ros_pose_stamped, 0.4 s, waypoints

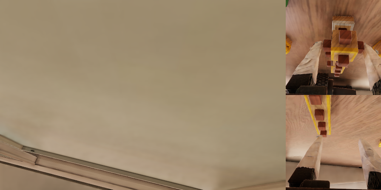R 75 -313 102, -40 -31 -86, 61 -79 0, 49. L 126 -48 54, -34 -2 -94, 5 -100 1, 53. Camera 521 97 952, -45 -9 -89, -19 98 0
right_pose: {position: {x: 0.0747, y: -0.3129, z: 0.1015}, orientation: {x: 0.913, y: 0.312, z: -0.246, w: 0.087}}
right_gripper: {position: 0.0492}
left_pose: {position: {x: 0.1256, y: -0.0483, z: 0.0539}, orientation: {x: 0.985, y: 0.022, z: -0.172, w: 0.007}}
left_gripper: {position: 0.0532}

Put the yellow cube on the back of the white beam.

right_pose: {position: {x: 0.0747, y: -0.3130, z: 0.1015}, orientation: {x: 0.913, y: 0.312, z: -0.246, w: 0.087}}
right_gripper: {position: 0.0499}
left_pose: {position: {x: 0.1246, y: -0.0489, z: 0.0514}, orientation: {x: 0.985, y: 0.022, z: -0.172, w: 0.005}}
left_gripper: {position: 0.0131}
